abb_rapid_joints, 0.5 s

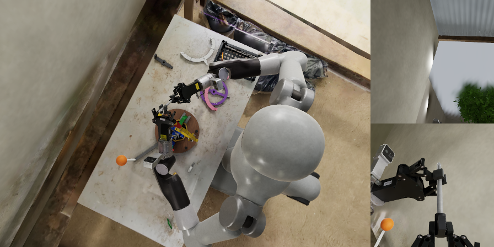R joints 4 49 -28 -110 22 -37 10, 396 -69 432, 45 78 43, 65 -62 44, 16. L joints -22 37 42 -107 -74 -17 -32, 407 -3 508, 34 -73 59, -94 -21 28, 9. Camera 256 127 1434, 6 -12 -99, -91 -42 0
T_ROB_R: MoveAbsJ [3.9,48.7,-28.4,-110.0,21.8,-37.3,9.9], vmax, fine, tool0;
T_ROB_R: g_MoveTo 15.7;
T_ROB_L: MoveAbsJ [-22.0,36.6,42.0,-106.7,-73.6,-17.2,-32.1], vmax, fine, tool0;
T_ROB_L: g_MoveTo 8.6;

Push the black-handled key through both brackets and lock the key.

T_ROB_R: MoveAbsJ [3.6,48.8,-28.4,-110.1,21.8,-37.4,9.7], vmax, fine, tool0;
T_ROB_R: g_MoveTo 0.0;
T_ROB_L: MoveAbsJ [-22.0,36.5,42.0,-106.8,-73.4,-17.7,-31.6], vmax, fine, tool0;
T_ROB_L: g_MoveTo 25.3;
